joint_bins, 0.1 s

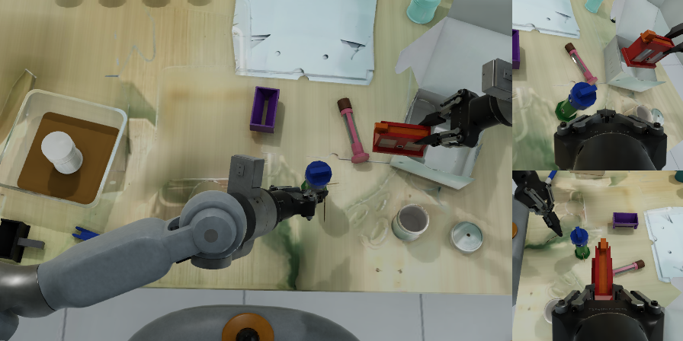R joints 43 32 -101 77 50 -2 -61, 520 -284 197, 6 51 -86, 100 -9 1, 26. L joints 25 -60 37 -111 -107 25 -49, 432 -128 131, 39 -61 -70, -34 -79 50, 1. Camera 91 -19 1251, 32 1 -95, 3 -100 0

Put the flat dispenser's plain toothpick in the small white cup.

126 129 128 122 130 130 128 0 126 127 132 129 135 128 132 0
